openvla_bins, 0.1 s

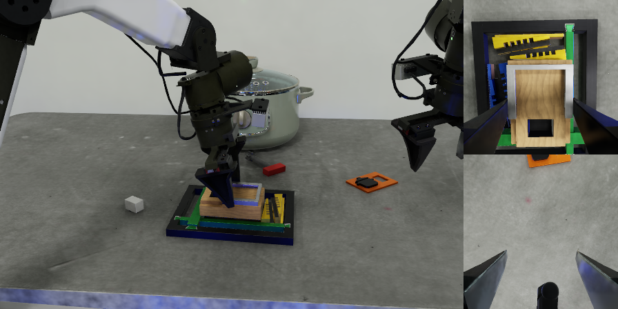R 301 5 659, 2 81 59, 94 -22 27, 78. L 0 58 726, 27 91 32, -15 37 -92, 68. Camera 368, 0 -93 -37

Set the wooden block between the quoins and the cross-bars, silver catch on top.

128 128 128 128 128 128 227 128 129 128 128 128 128 165
